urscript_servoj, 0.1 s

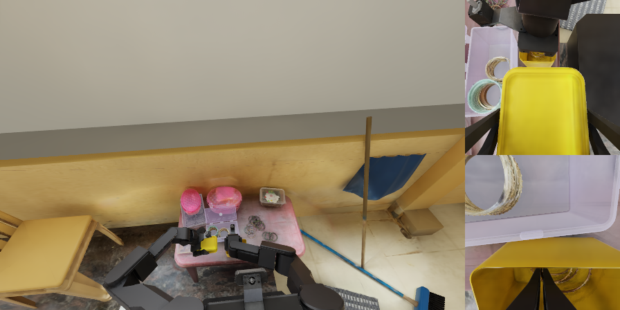R joints -39 1 78 -74 -55 -72 65, 394 41 40, 14 0 -99, -3 -100 0, 3. L joints 49 -52 -70 90 50 -51 -35, 373 186 168, 1 -58 -81, -100 -2 1, 89. Camera -49 53 1280, 70 -4 -71, -7 -100 -2
servoj([-0.6874, 0.0096, 1.3624, -1.2951, -0.9684, -1.2482, 1.1277]) # right
rq_move(249) # right
servoj([0.8569, -0.9098, -1.2142, 1.5736, 0.8692, -0.8945, -0.6037]) # left
rq_move(29) # left

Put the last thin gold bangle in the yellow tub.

servoj([-0.6659, 0.0044, 1.3569, -1.2669, -0.9759, -1.2372, 1.1196]) # right
rq_move(255) # right
rq_move(133) # left
